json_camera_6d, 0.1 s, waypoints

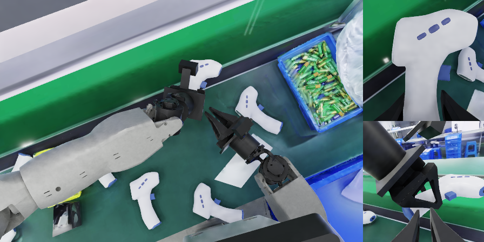R 73 -20 1127, -72 -68 17, 69 -67 25, 13. L 27 -67 1163, 27 -29 92, 95 22 -22, 41. Camera 1303, 0 -14 -99
{"right": {"position": [0.073, -0.020, 1.127], "rotation": [0.056, -0.298, -0.953, 0.695, -0.674, 0.251], "gripper": 0.013}, "left": {"position": [0.027, -0.067, 1.163], "rotation": [0.136, -0.933, -0.333, 0.952, 0.216, -0.215], "gripper": 0.041}}

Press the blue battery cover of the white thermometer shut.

{"right": {"position": [0.093, -0.015, 1.127], "rotation": [0.041, -0.294, -0.955, 0.698, -0.675, 0.238], "gripper": 0.036}, "left": {"position": [0.007, -0.054, 1.181], "rotation": [0.108, -0.939, -0.328, 0.951, 0.193, -0.241], "gripper": 0.000}}
